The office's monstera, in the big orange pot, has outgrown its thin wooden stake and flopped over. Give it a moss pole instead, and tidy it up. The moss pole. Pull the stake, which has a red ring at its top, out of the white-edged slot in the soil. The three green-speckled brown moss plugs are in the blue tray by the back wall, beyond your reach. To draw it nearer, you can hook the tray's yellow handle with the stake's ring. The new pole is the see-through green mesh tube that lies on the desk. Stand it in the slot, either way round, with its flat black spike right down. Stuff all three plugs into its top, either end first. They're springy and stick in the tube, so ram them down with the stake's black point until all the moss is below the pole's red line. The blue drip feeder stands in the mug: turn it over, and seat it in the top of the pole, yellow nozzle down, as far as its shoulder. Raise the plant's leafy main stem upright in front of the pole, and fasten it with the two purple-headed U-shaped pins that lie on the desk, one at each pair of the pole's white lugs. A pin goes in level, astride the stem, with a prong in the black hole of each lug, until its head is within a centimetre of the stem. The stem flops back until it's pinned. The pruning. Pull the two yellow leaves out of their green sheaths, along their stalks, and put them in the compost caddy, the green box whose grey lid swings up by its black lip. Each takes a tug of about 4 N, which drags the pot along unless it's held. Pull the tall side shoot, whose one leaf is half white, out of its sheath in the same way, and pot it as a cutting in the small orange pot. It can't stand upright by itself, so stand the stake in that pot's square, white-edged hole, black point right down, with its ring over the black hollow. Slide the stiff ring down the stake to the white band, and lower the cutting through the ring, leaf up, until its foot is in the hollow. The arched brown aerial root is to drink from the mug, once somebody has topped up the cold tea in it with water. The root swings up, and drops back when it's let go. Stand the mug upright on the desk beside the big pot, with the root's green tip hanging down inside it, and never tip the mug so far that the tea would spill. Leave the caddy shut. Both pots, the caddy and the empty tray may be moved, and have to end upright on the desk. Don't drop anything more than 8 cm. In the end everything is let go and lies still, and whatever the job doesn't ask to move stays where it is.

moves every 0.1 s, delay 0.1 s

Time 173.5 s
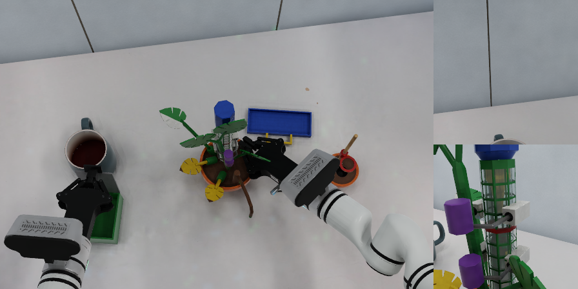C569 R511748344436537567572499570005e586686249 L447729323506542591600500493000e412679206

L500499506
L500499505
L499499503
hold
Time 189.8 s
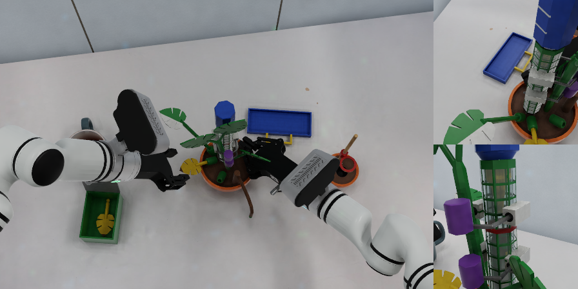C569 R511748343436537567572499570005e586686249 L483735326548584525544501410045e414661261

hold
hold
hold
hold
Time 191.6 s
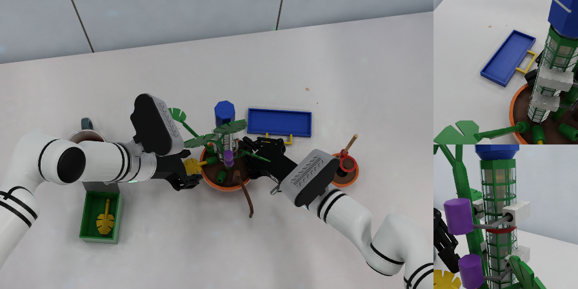C569 R511748343436537567572499570005e586686249 L489745329550583525544501410045e422666262

L502503500500500500460
L501501500500500500460
L500501500500500500467
L500501500500500500467
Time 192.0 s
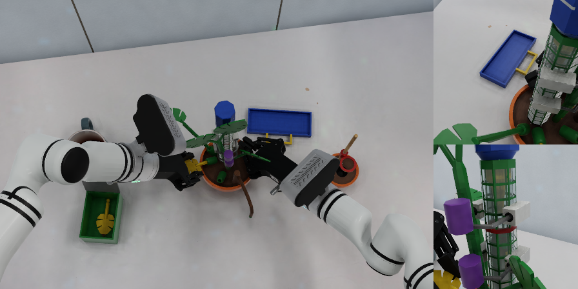C569 R511748343436537567572499570005e586686249 L489746330550583525544501410033e423666263

L500501499500500500467
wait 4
L500500499499501502490
L500499500499501503490
L499498499498501504490
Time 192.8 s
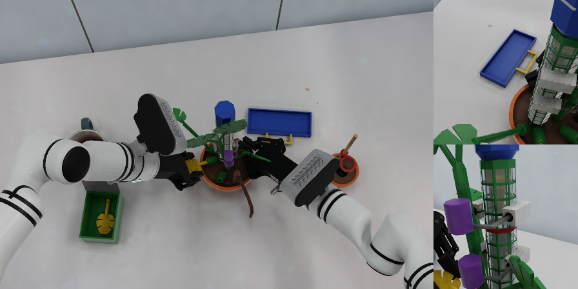C569 R511748343436537567572499570005e586686249 L489746330549584524544501410033e423666263

L498497499498500504490
L496496498
L494496497
L495497497
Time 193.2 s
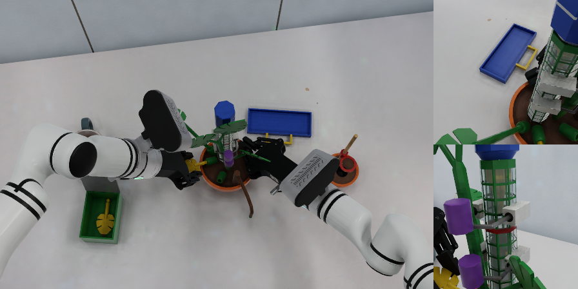C569 R511748343436537567572499570005e586686249 L488745329546586523544501410033e424664265

L495497498
L495497497
L495497498
L496498499
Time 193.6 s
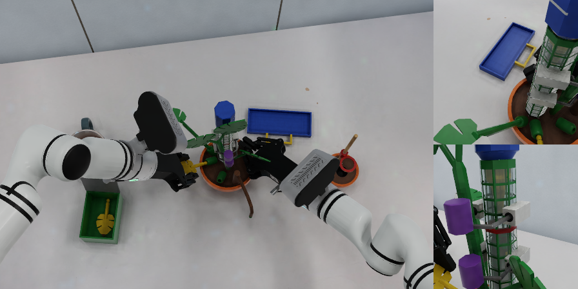C569 R511748343436537567572499570005e586686249 L486744328546586523544501410033e422664264

L496497500
L498497500
L499498501
hold
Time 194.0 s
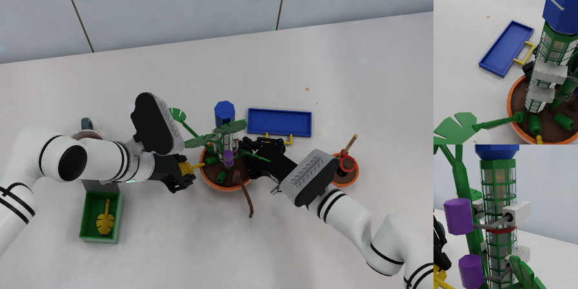C569 R511748343436537567572499570005e586686249 L486743327545586523544501410033e420664263

hold
L499499501
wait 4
L497499498500499500490
L495498496
L487498491500493501490
L481498485500488501490
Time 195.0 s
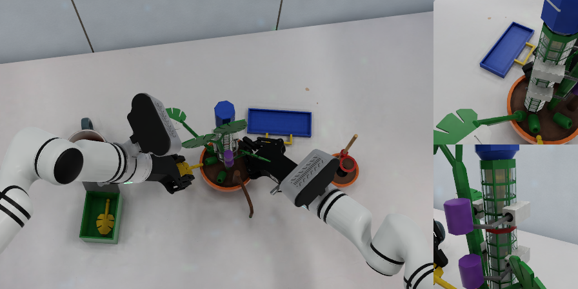C569 R511748343436537567572499570005e586686249 L484742326545586525548500413033e417664260

L475501482500486501490
L473502482499484502490
L473503483499483502490
L474503484500483502490
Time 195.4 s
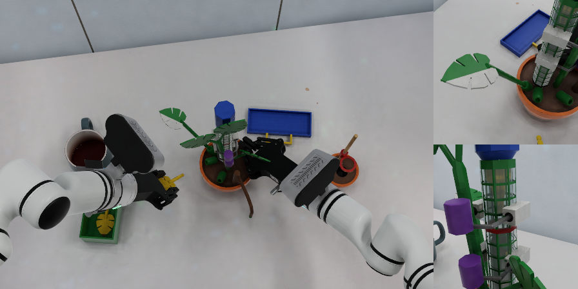C569 R511748343436537567572499570005e586686249 L475741319538587533567499426033e409666251

L472504485499483501490
L472503485499483501490
L470501487499482501490
L472501487499483501490
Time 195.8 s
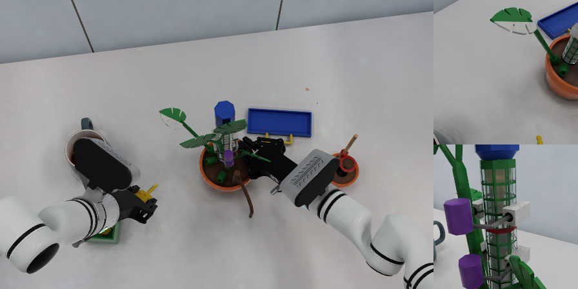C569 R511748343436537567572499570005e586686249 L464742313527587540584499446033e405669241

L472501489499482501490
L474501490499483501490
L484501494500490501490
L487501497500491501490
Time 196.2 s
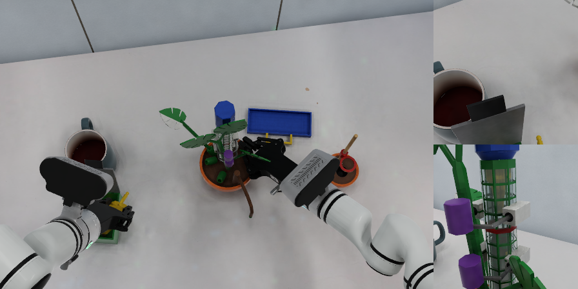C569 R511748343436537567572499570005e586686249 L454742309517588544594499465033e405672233

L487500498500489500490
L487500498500490500490
L493501498500494500490
L494500500500494501490
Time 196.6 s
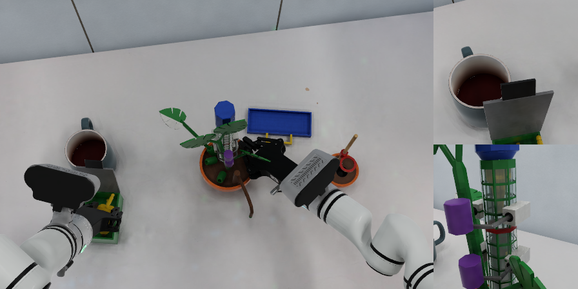C569 R511748343436537567572499570005e586686249 L450742309511588546598500478033e406674231

L494500501499493500490
L494500502500494500490
L494500502500494500490
L496501500500495500490
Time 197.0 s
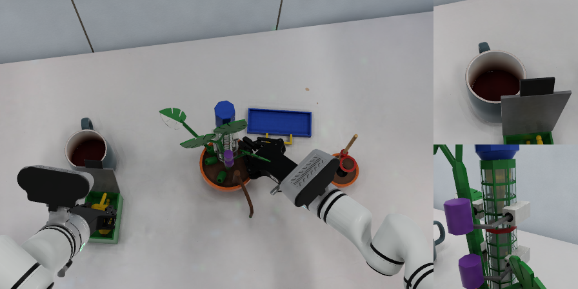C569 R511748343436537567572499570005e586686249 L447742309506588546599500487033e407675231

L496500501500495500490
L496501501500494500490
L498500502500496500490
hold
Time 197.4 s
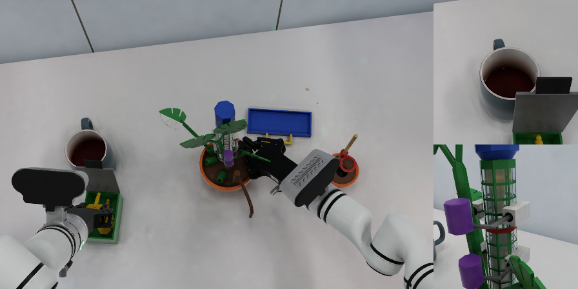C569 R511748343436537567572499570005e586686249 L445742309503588546600500494033e408676231

hold
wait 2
L501505501
L501510501501501500490
L502515500
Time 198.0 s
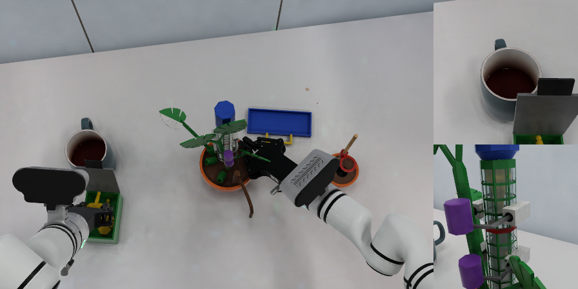C569 R511748343436537567572499570005e586686249 L446744310503588547600500494033e409677230

L500517500500501499490
L501514500
L501510499
L501505499500501500514
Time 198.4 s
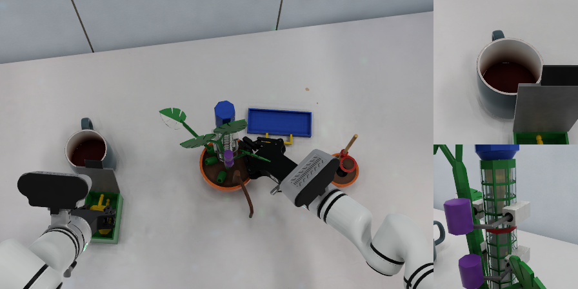C569 R511748343436537567572499570005e586686249 L446749310504588547600499493033e410678229

L500502500500501500514
L500501499500500500512
hold
hold
